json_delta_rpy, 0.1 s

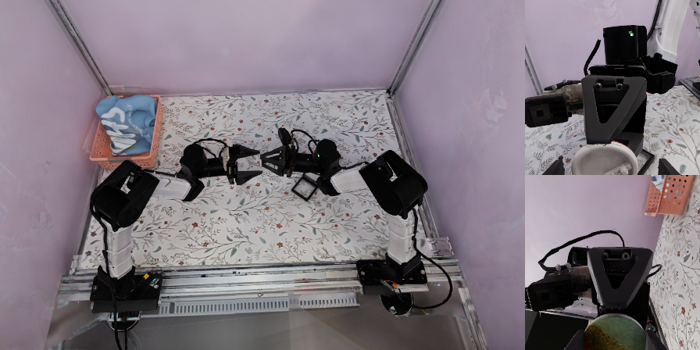R 324 -22 184, 9 99 6, 15 5 -99, 42. L 316 -1 183, 4 -100 6, -99 -5 -15, 65. Camera -180 9 995, 49 -3 -87, -5 -100 0

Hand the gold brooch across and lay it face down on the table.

{"right": {"grip": 0.39}, "left": {"grip": 0.68}}
